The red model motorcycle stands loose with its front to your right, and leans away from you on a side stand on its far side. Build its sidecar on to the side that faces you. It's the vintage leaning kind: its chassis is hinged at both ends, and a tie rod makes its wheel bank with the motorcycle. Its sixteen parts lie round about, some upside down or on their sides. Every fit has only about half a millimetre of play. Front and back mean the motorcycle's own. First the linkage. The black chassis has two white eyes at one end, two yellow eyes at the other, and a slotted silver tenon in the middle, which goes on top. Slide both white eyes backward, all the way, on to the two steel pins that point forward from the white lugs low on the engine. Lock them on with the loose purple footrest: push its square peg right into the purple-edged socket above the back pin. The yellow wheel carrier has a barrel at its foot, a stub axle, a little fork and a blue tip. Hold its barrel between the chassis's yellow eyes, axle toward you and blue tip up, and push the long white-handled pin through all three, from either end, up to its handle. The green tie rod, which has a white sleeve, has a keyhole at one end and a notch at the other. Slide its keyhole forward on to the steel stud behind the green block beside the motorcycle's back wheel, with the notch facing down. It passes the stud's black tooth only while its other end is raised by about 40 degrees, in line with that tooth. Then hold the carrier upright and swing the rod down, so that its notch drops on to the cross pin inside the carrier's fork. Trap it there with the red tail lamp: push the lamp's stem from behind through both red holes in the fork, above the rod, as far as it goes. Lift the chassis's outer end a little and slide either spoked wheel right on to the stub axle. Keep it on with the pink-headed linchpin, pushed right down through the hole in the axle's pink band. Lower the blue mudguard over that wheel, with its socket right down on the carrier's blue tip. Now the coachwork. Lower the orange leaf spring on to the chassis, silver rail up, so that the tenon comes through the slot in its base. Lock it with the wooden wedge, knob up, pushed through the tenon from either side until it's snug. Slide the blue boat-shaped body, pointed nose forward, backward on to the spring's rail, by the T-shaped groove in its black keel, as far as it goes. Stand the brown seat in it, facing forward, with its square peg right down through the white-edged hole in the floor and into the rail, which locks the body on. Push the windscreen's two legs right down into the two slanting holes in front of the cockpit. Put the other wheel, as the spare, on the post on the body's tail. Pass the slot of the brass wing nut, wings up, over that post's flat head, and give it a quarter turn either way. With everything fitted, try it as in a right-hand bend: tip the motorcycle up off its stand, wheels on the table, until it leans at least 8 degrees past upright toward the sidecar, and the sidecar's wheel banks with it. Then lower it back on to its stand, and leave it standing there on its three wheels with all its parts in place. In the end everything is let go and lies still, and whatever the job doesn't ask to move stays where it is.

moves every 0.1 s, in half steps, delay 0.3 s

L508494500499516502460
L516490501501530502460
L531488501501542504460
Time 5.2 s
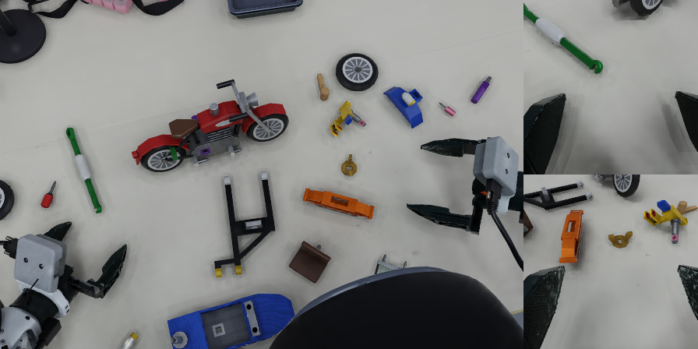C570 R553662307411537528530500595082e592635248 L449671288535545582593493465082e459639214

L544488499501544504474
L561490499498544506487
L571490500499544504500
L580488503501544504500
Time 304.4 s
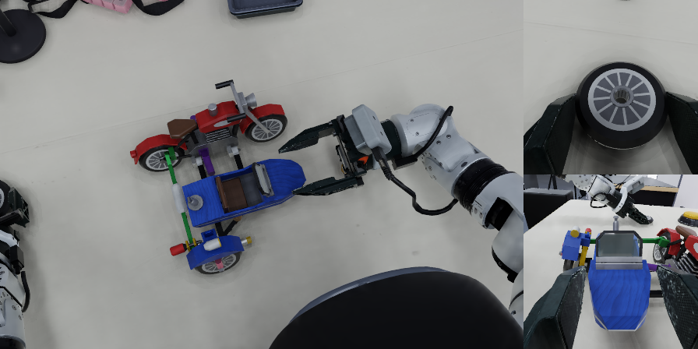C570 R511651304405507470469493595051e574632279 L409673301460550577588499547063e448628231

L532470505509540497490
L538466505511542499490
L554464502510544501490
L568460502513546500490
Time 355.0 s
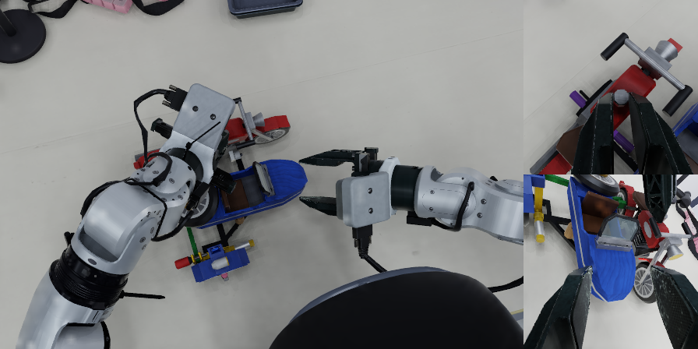C570 R515649300413544522495448585042e594614270 L491651318529565570590507456011e457627252

L493504515481498494490
L495502515481498494490
L496504513479500494490
L496504513479500494490
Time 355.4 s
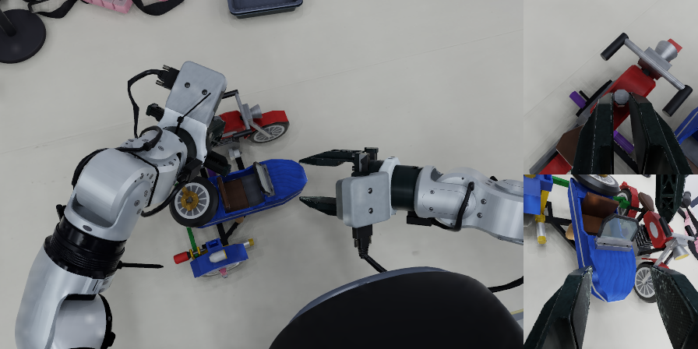C570 R515649300413544522495448585042e594614270 L490651321532571563590499456011e458623257

L498504508487500496490
L498504508487500494490
L497504511485500493490
L498502508487500496490
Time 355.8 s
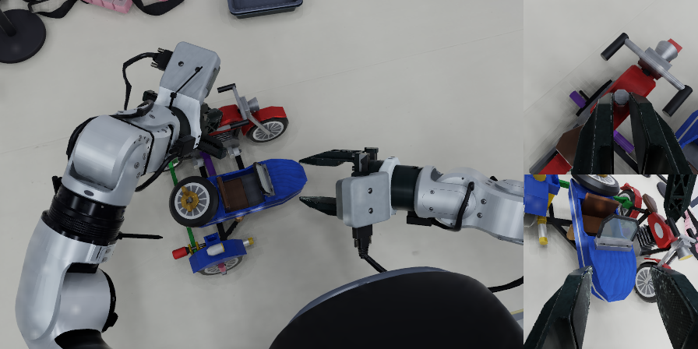C570 R515649300413544522495448585042e594614270 L489651323534577555590491457011e460618261

L499502504492500498490
hold
hold
hold
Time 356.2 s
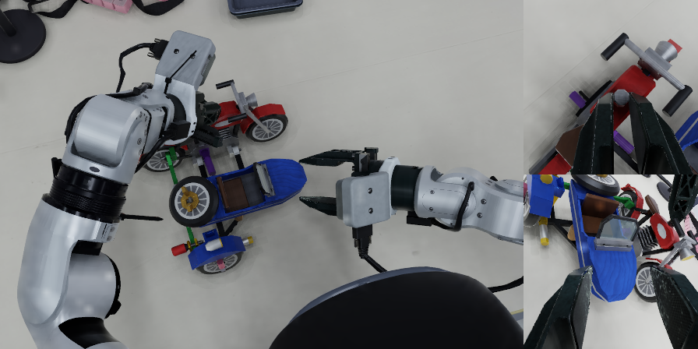C570 R515649300413544522495448585042e594614270 L489651325536579549589485458011e462615264

hold
L501500498500500500515
L501500498500500500515
L502500501500500500512
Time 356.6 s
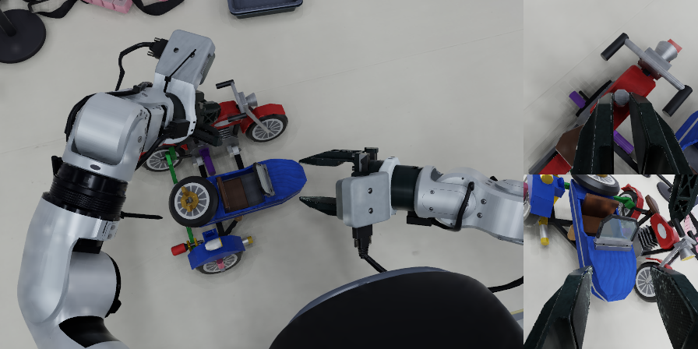C570 R515649300413544522495448585042e594614270 L489651325536579549589485458011e462614264

hold
hold
hold
hold
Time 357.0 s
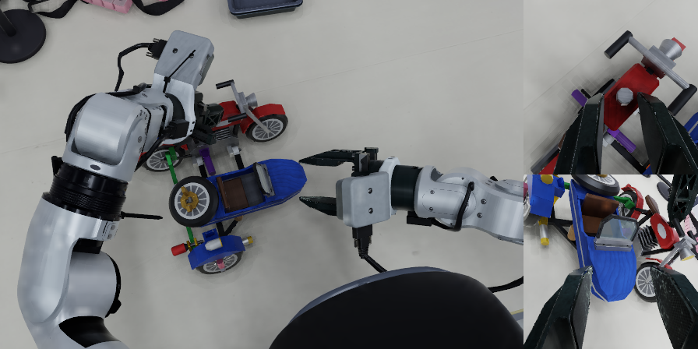C570 R515649300413544522495448585042e594614270 L488652325535580549590486458024e462614264

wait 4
L490476484
L478452470
L490428449
L507418435
L514440452
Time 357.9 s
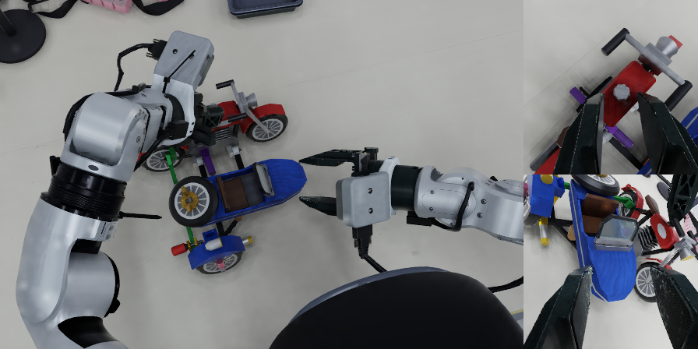C570 R515649300413544522495448585042e594614270 L488650323536580548589485458024e461614263

L504470474
L495492494
L494496500
L494498500
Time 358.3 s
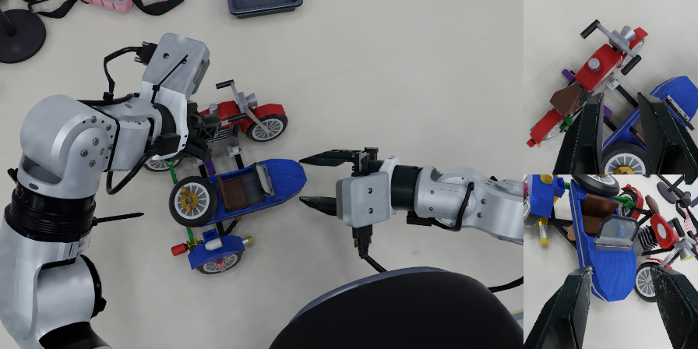C570 R515649300413544522495448585042e594614270 L489639315536580548589485457025e458613261

L494498500
L496498501
hold
hold
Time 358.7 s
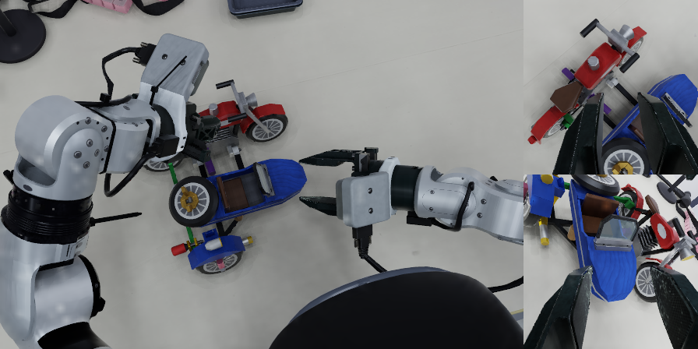C570 R515649300413544522495448585042e594614270 L488639314536580548589485457025e458613261

hold
hold
hold
hold
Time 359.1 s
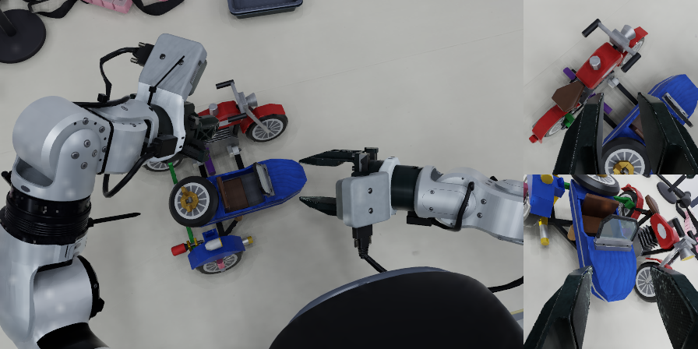C570 R515649300413544522495448585042e594614270 L488638314536580549589485458025e458613261

hold
hold
hold
hold
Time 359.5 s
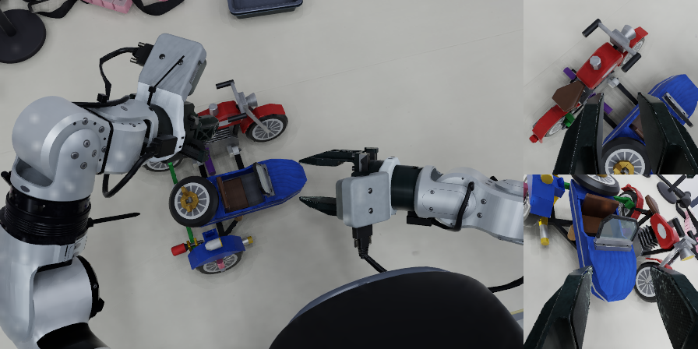C570 R515649300413544522495448585042e594614270 L488638314536580549589485458025e458613261

hold
hold
hold
hold
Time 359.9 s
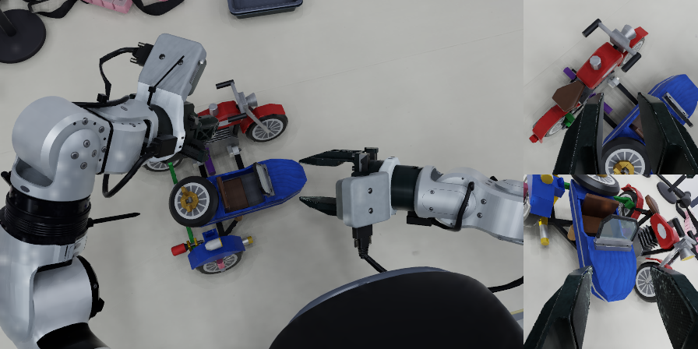C570 R515649300413544522495448585042e594614270 L488638314536580549589485458025e458613261

done
